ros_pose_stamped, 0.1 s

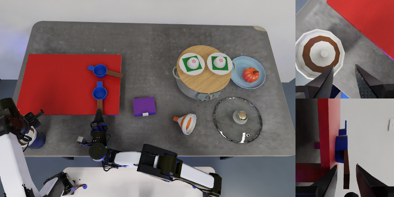R 294 174 122, 100 10 -1, 1 1 100, 25. L 215 427 182, 26 23 -94, 66 -75 0, 29. Camera -1 -3 993, 38 -3 -92, -1 -100 3
right_pose: {position: {x: 0.2936, y: 0.1742, z: 0.1222}, orientation: {x: 0.477, y: 0.527, z: 0.519, w: 0.474}}
right_gripper: {position: 0.0249}
left_pose: {position: {x: 0.2153, y: 0.4275, z: 0.1818}, orientation: {x: -0.921, y: -0.350, z: -0.162, w: 0.061}}
left_gripper: {position: 0.0285}

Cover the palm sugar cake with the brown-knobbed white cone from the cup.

right_pose: {position: {x: 0.2748, y: 0.1724, z: 0.1233}, orientation: {x: 0.477, y: 0.527, z: 0.519, w: 0.475}}
left_pose: {position: {x: 0.2162, y: 0.4298, z: 0.1659}, orientation: {x: -0.940, y: -0.296, z: -0.165, w: 0.052}}
left_gripper: {position: 0.0284}
